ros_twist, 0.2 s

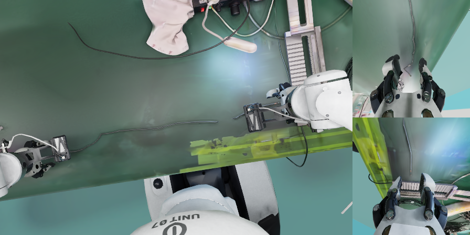R 237 -280 75, -1 14 -99, 100 -2 -1, 47. L 253 411 82, 0 -1 -100, -100 0 0, 47. Camera 295 -79 857, -3 11 -99, -25 -96 -9

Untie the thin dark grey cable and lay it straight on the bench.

right_twist: {linear: {x: 0.061, y: -0.017, z: 0.185}, angular: {x: 0.00, y: 0.00, z: 0.00}}
right_gripper: {position: 0.048}
left_twist: {linear: {x: 0.083, y: 0.081, z: 0.171}, angular: {x: 0.00, y: 0.00, z: 0.00}}
left_gripper: {position: 0.048}
